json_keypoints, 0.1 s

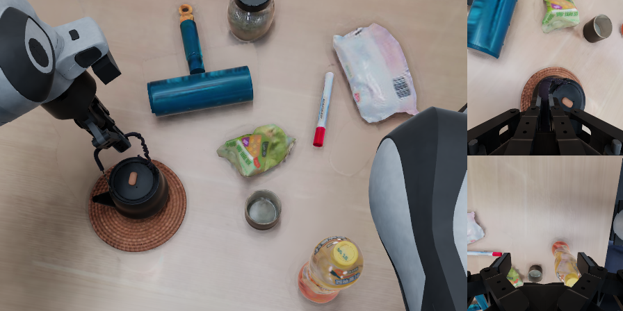R 332 -249 303, 0 -2 -100, -100 0 0, 85. L 420 176 117, -12 -41 -91, -77 -54 34, 6. Camera 118 -47 889, 36 6 -93, 15 -99 0
{"right": {"points": [332.6, -247.0, 423.0, 384.9, -249.1, 302.9, 279.9, -248.6, 303.1]}, "left": {"points": [433.6, 224.7, 225.5, 409.7, 169.0, 121.1, 429.8, 183.0, 112.3]}}

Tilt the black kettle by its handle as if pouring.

{"left": {"points": [388.1, 206.3, 247.7, 387.7, 168.8, 133.3, 404.0, 180.0, 131.3]}}
